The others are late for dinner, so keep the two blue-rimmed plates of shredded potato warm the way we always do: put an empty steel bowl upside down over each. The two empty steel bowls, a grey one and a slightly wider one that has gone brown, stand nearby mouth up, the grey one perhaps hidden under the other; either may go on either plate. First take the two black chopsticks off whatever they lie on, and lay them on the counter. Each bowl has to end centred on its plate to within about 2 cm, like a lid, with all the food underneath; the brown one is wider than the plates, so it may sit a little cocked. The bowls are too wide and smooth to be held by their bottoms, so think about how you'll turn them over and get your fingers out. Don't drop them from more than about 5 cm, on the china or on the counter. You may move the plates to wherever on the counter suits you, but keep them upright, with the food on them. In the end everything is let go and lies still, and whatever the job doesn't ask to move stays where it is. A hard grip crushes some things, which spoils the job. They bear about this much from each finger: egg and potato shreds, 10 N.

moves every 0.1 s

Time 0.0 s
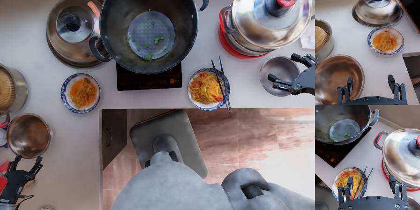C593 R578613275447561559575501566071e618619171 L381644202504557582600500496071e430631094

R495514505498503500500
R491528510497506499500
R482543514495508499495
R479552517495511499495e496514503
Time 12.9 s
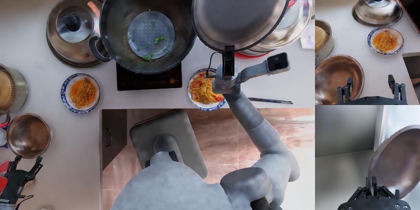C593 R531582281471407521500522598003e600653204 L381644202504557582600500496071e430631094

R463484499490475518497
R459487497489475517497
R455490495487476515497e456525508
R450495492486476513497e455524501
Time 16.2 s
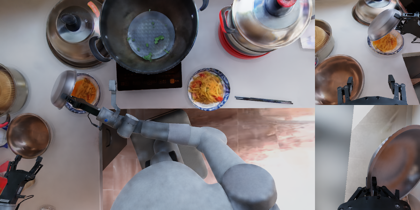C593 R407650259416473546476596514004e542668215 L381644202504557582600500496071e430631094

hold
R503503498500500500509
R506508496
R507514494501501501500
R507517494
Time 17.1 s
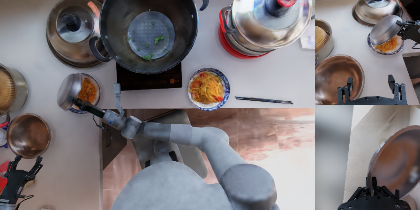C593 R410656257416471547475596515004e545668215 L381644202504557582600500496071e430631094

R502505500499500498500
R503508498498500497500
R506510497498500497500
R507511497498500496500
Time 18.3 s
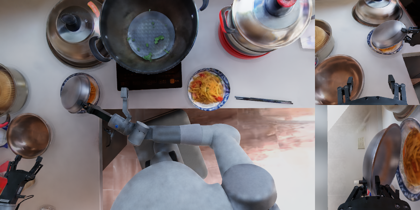C593 R417665252413499549499600500017e554667218 L381644202504557582600500496071e430631094

R512527495492500484509
R512526494491500484509
R511523496492500486509
R509520495493500488509
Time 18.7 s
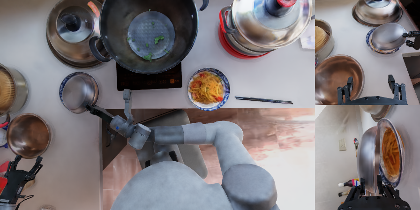C593 R420672251415521548518598490024e556666221 L381644202504557582600500496071e430631094

R510518497493500488500
R511515498494500489509
R510514498493500488500e498499504
R508514497492500487500e493498504
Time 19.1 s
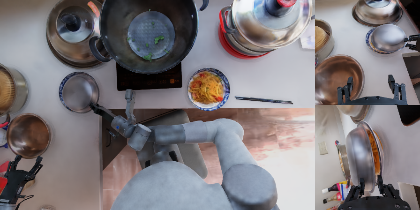C593 R424679250419538545533593482026e556665223 L381644202504557582600500496071e430631094

R501506499494500489500
R497504502495500490500
R495503504496500492500
R495503505496500494500
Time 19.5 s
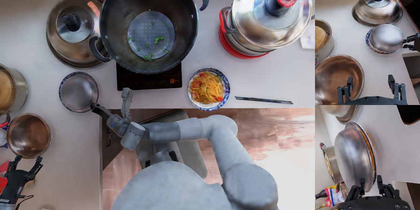C593 R423681250426554541547584474024e550664226 L381644202504557582600500496071e430631094

R494503505498500497500
R494502505
R494502504
R494501504
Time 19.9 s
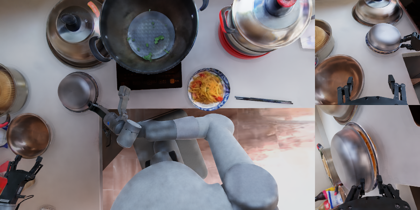C593 R421682251427555540548583473024e547663227 L381644202504557582600500496071e430631094

R497501503
R499501501
hold
hold
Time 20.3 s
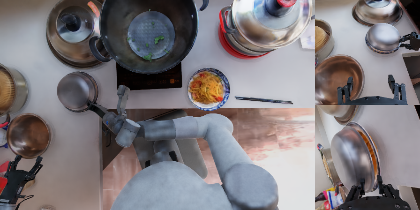C593 R420682251427555540548583473024e547663227 L381644202504557582600500496071e430631094

R507499496500500499514
R513497493
R520482489500500500500
R525470487500501501496
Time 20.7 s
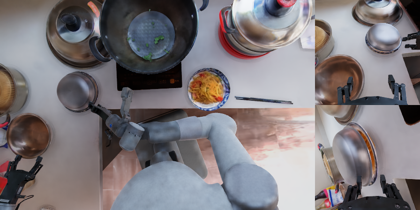C593 R426677249428556541549583473037e550663228 L381644202504557582600500496071e430631094

R516451499500502508495 Le500492496
R506441511499503514500 Le500490495
R503435522499504517500e502503494
R503435525499505518500e498505491
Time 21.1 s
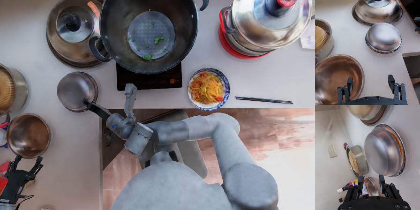C593 R429653254420541544530591470033e552663228 L381645202504557582600500496071e430629093

R506439529499506519500
R509441534500507519500
R516447540500508518500
R521450543500508519500
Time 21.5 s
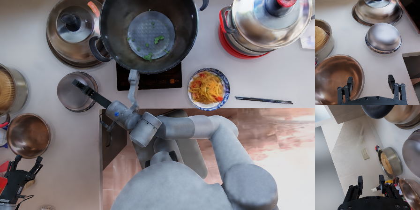C593 R433629268416518552501595468033e552664226 L381645202504557582600500496071e430629093

R528457546502508518500 Le500493497
R534464548503509517500 Le500493497
R541471547504509516500e514507481
R546475545506509515500e515507479
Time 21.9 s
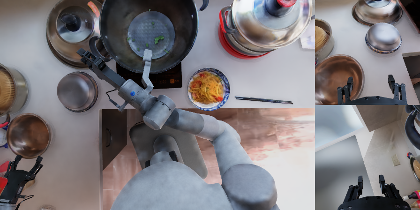C593 R446613287421494561474593475033e557666221 L381645202504557582600500496071e430627093

R554481540507509513500
R558484535509509512500
R562489528511509510500 L496503498499504504500
R564495523511509509500 L492506496497509508500
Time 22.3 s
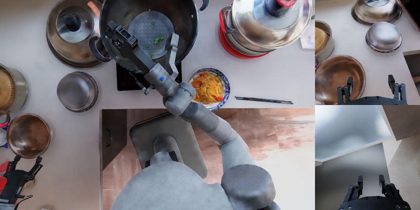C593 R470605300432470567455589493033e568667212 L380645202505558581600504491071e428626092

R567503515510510507500e524502458 L488510493495514511493e482477498
R569509510510510505500e520501453 L486512491494517514492e479474499
R570514503508510505500 L484514490493517515490
R570517499507511504500 L484513490493517515494
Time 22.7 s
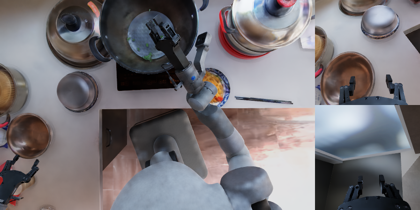C593 R498607303446453570447583514033e577666195 L374650198510566574592523467061e421618093

R567521492505510502500 L484512491494517515492
R565522488503510502500e512488448 L484512491494517515494
R565523485502510501500e506486447 L485513491494517515492
R566523484502510501500 L485512491494517515495
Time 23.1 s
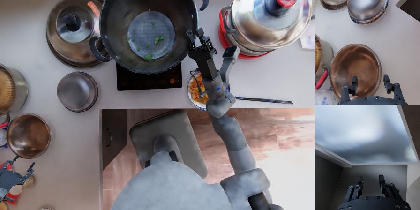C593 R525613298457447573446580527033e583661175 L367655194512575565573538443052e414614096

R566522483501510499500 L485512491494517515492e485487507
R565524482499511498500 L484512492494518515494e486488507
R565522480499511496500e500477458 L484513491494518515492
R565522480498510495500e497477462 L484512491494517515495
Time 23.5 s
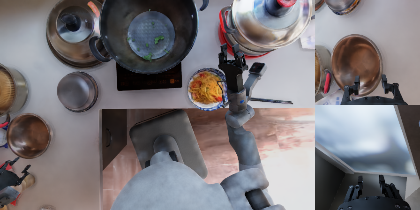C593 R551621290467447578453581535033e586652159 L360660191509583555546546424043e408611098

R566519479498510493500 L485513491494517515492
R565517478498510491500 L485513492494517514494
R566515478498509489500 L485513492494517514492
R567514478497509488500 L485512492494517515494
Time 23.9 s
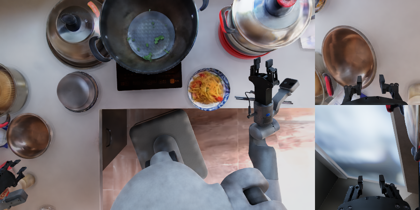C593 R577626281471451582468586539033e587643149 L354665187503589546514545412034e405610100

R551510483497507490500 L489509494496513511495
R534507488498505493500 L494505497497509507500
R515504495499502497500e498498497 L497503499499504503500
R505503499
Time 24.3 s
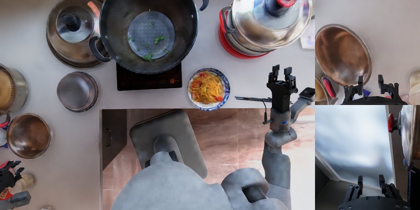C593 R589629277472455585477589539033e588638146 L351667185499591542501542409031e404610101

hold
hold
hold
L501509505
L501517509
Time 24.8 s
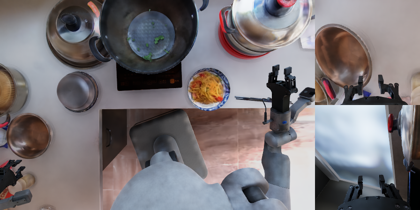C593 R589629278472455585477589539033e588638146 L351669187499590543501543410031e404610102

L501524512
L501527514
L501527513
L501526512
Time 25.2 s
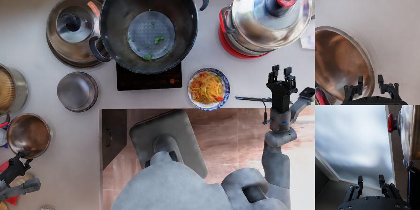C593 R589629278472455585477589539033e588638146 L351680192499590543501543410031e401611104

L501519508e495508507
L501513505e497508505
L500505504500500500469
L500501501500500500469
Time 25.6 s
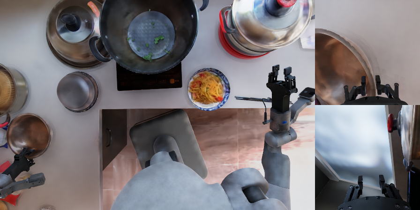C593 R589629278472455585477589539033e588638146 L351684194500591542500542409012e400612106

L500500500500500500481
hold
hold
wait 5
L506498497
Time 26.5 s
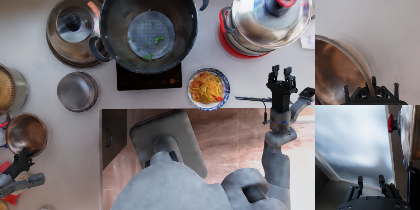C593 R589629278472455585477589539033e588638146 L352684194500591542500542409004e400613106

L513497495
L521497493
L525496492
L526487492
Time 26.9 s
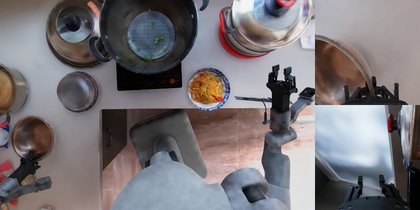C593 R589629278472455585477589539033e588638146 L360683190500591542501542409004e406614101

L526477492
L528470506507501497497
L530469518512502494497
L533474535520503489497
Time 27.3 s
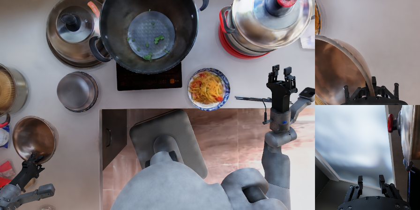C593 R589629278472455585477589539033e588638146 L372672195507585553503553415004e412616097

L535477547526503485497
L537478550527502482497
L538477549527502481497
L540475546526503480497
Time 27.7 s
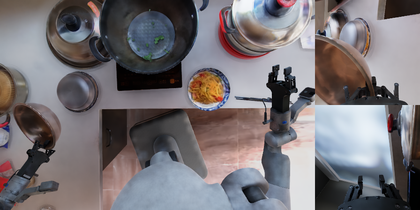C593 R589629278472455585477589539033e588638146 L388662215527554580518579441004e413622098

L542473543525503479497
L543471541523503478497
L545468539522503477497
L547465536521506477497
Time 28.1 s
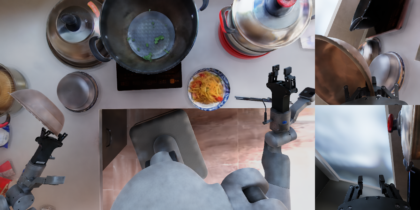C593 R589629278472455585477589539033e588638146 L405650231542514590543584467004e412630103

L550463534519508476497
L550461531516510476497e489525526
L552459528515512475497e490527531
L552456523513514475497
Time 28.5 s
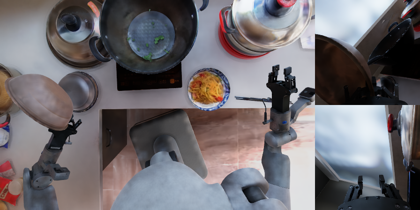C593 R589629278472455585477589539033e588638146 L425635243552477582567570477004e408640114

L552458518511516476497
L552459511509519477497
L551460507508521477497
L548463503506523478497
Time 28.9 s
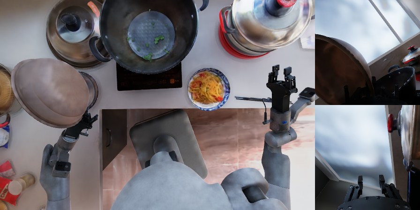C593 R589629278472455585477589539033e588638146 L446620247559450563580547463004e405649128

L546465500504524478497
L544471497502524478497e515526535
L542475495500523478497e522527532
L539479494498523478497
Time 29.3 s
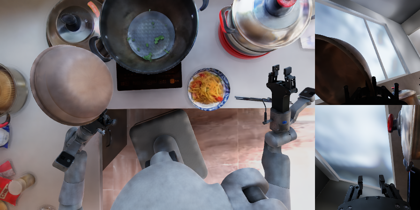C593 R589629278472455585477589539033e588638146 L463609246557430542574522436004e410658142

L538482492497524479497
L537487494494524480497
L536490495492524481497
L534494496489525483497
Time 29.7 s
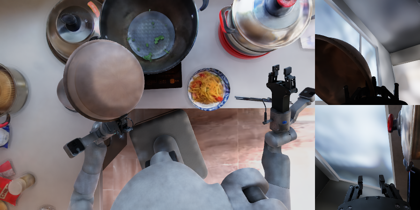C593 R589629278472455585477589539033e588638146 L478604244548418532550495413004e418665151

L533496498488525484497e526513509
L533499499486524485497e526511506
L532502500485524485497
L533506501483525488497
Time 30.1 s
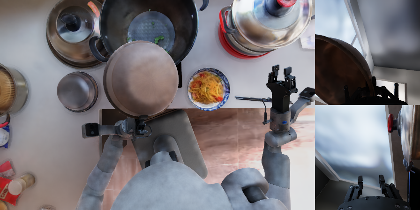C593 R589629278472455585477589539033e588638146 L491605244541416534513468406004e427668153

L534509502482524490497
L536513504481523492497
L537517505480523494497e515504497
L538522506478523497497e512503496
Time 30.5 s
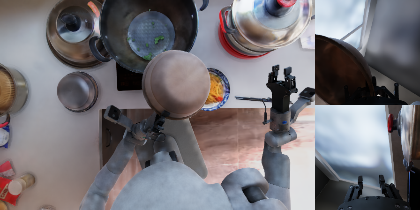C593 R589629278472455585477589539033e588638146 L506612247546422543478443421004e431670154

L538525508477522498497
L539531510477518502497
L540535512477515507497
L541542515476512511497
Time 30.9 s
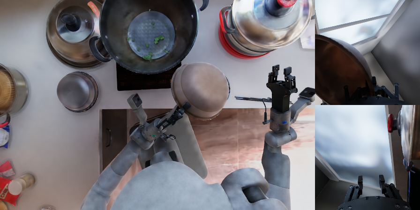C593 R589629278472455585477589539033e588638146 L523627252562444554466418454004e434671154

L542545517476509514497e513503503
L536541517483506511497e519504507
L528535518490504506497
L519525514495502503497
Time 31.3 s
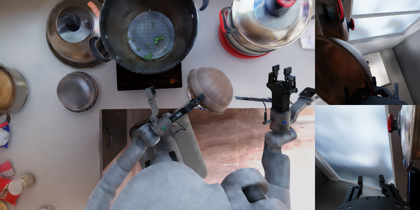C593 R589629278472455585477589539033e588638146 L536643259573466559475406476004e439672158

L512514509
L505505504
L501501502
L500498501
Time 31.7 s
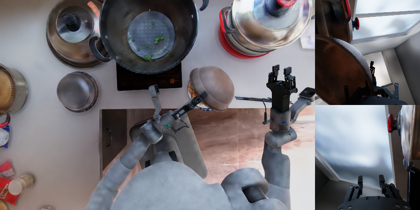C593 R589629278472455585477589539033e588638146 L538646261574467559476406477004e441672160

L500498501
L500497500
L500498500
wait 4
L502505500500499500509
L504510500
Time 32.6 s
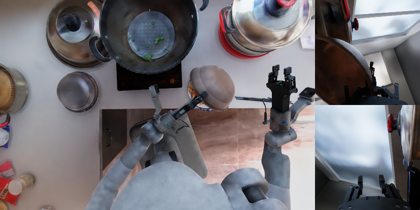C593 R589629278472455585477589539033e588638146 L539647261573466559476406476004e441672160

L505516499500499501500
L505518500
L503514500
L502509500
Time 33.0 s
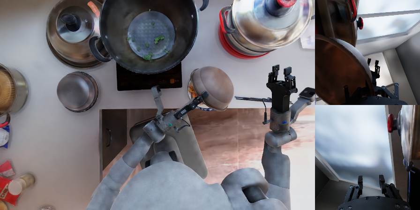C593 R589629278472455585477589539033e588638146 L540652261573466560476406475004e442672160

L500504500
L500503500
L498506498499500501500
L496509496498500502500
L493512494497500503500e486498495
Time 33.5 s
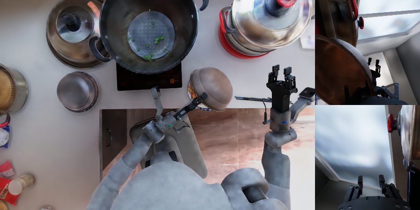C593 R589629278472455585477589539033e588638146 L539653260573467560477406476004e441672159

L492513493496500504500e485498494
L492515493496500505500
L491516493495500505509
L490518492494500507500
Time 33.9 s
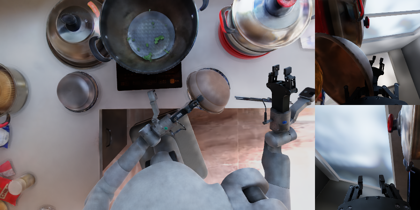C593 R589629278472455585477589539033e588638146 L536656257575474561482403481008e436671156

L490520491493500508509
L490522491491500509500
L489524491490500510509
L489526490490500511509
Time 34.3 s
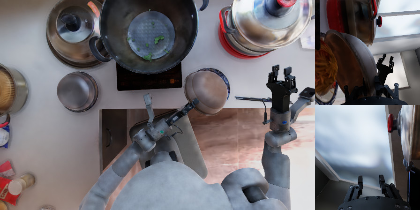C593 R589629278472455585477589539033e588638146 L533662254577489563494401491015e431670152

L489528490489500512509
L490529490488500513509
L489530490488500513509e495497488
L490529490489500512509e497498489
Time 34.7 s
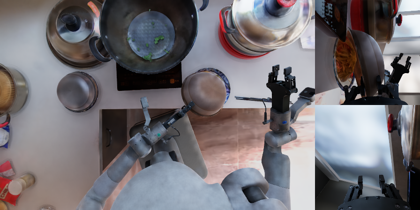C593 R589629278472455585477589539033e588638146 L529670251577510563509401505023e428668148

L491528491490500510509
L494522494495500505514
L497517497499500500500
L500513500500500498509
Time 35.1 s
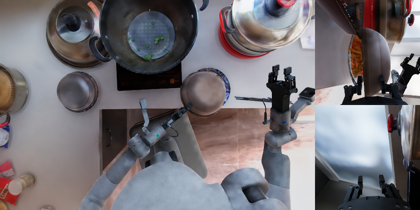C593 R589629278472455585477589539033e588638146 L527676250576517563514401510034e427668146

L502513501500500499500
L505512503
L506511504
L506508505
